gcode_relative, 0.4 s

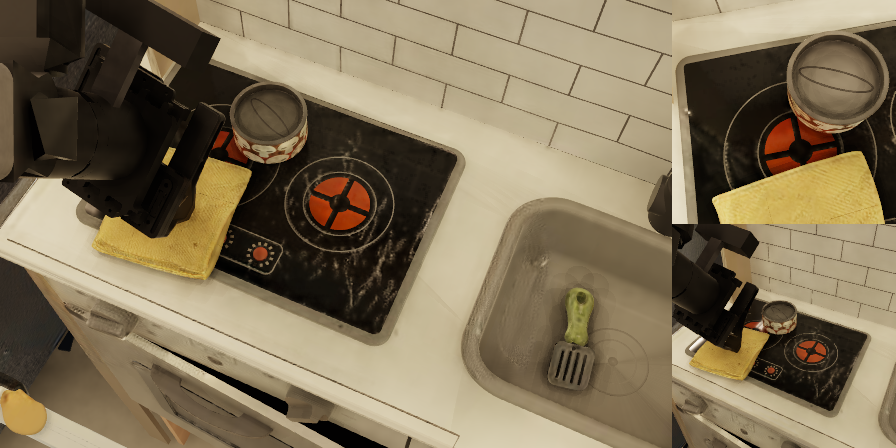R 340 103 96, 57 -10 -81, -19 -98 -1, 59. Camera 92 -169 675, 43 19 -88, 41 -91 0

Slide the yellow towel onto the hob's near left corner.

G91 G1 X3.5 Y18.0 Z0.5 A-0.3 B0.0 C0.2 S59.2
